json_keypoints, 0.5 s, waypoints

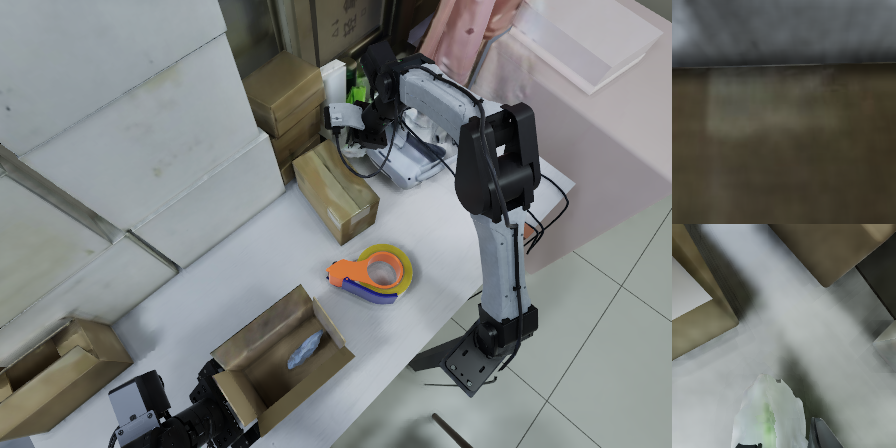R 492 -377 63, 33 32 -89, 80 -59 9, 17. L 243 100 55, -6 -71 -70, 100 -9 0, 95. Camera 145 -5 750, 30 -28 -91, -69 -73 0
{"right": {"points": [451.7, -414.8, 169.9, 476.9, -366.0, 61.6, 506.6, -388.1, 64.9]}, "left": {"points": [250.4, 185.9, 139.2, 300.0, 95.2, 55.4, 185.3, 105.5, 55.5]}}

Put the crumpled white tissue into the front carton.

{"right": {"points": [407.3, -387.2, 283.3, 439.5, -344.1, 174.8, 464.8, -365.0, 179.0]}, "left": {"points": [249.5, 187.2, 138.7, 295.2, 97.9, 53.5, 187.5, 107.6, 54.2]}}
